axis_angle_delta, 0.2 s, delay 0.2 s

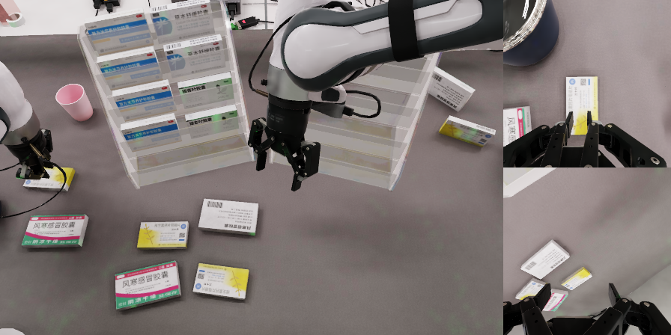R 316 -26 188, -48 13 -87, -65 -72 25, 88. L 429 540 55, 2 19 -98, 100 -8 0, 26. Camera -23 2 799, 52 3 -86, 0 -100 -4

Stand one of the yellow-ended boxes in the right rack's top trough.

right position: 1.3 -0.7 2.3; rotation: -0.52 0.37 -0.76 21.6; gripper: 8.9
left position: -0.1 0.0 0.0; rotation: 0.36 0.91 0.22 0.1; gripper: 2.5
